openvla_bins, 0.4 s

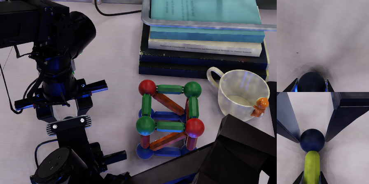R -121 107 688, -26 -34 90, 96 -23 18, 16. L -139 59 709, 2 69 73, 95 -23 19, 33. Camera 609, 0 -64 -77

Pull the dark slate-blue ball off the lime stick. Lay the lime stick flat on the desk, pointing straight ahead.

127 128 127 128 128 128 0 126 111 125 129 129 129 0
